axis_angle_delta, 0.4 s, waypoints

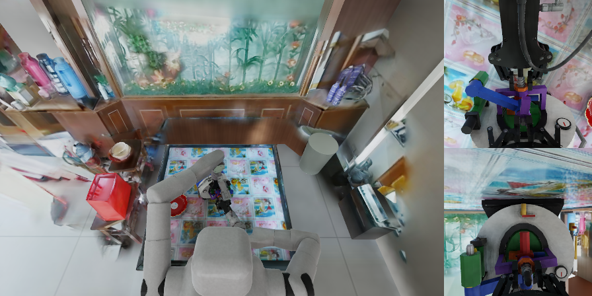R 463 25 113, 85 41 -32, -44 90 0, 24. L 499 44 174, 0 -2 -100, -44 90 -1, 9. Camera -72 14 1237, 64 0 -77, 2 -100 1

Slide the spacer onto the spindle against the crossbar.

right position: -0.1 -0.1 0.1; rotation: -0.26 -0.96 -0.05 0.3; gripper: 4.0
left position: 0.0 0.0 0.0; gripper: 0.0
